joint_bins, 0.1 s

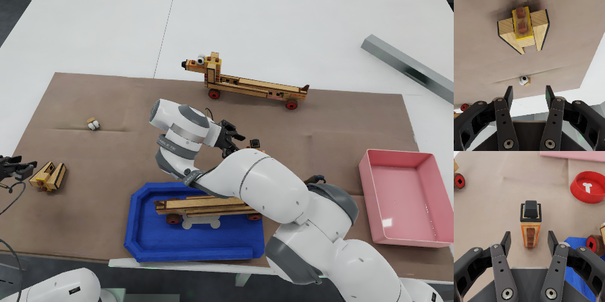R joints 55 47 -11 -62 -30 76 128, 527 -42 128, 13 -76 -64, -99 -17 0, 59. L joints 24 -31 11 -158 -51 148 -85, 394 640 167, 66 -10 -74, 26 96 10, 52. Camera 0 -1 975, 51 1 -86, 6 -100 2

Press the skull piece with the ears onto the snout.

128 128 128 128 128 128 128 174 127 129 129 126 124 131 129 151
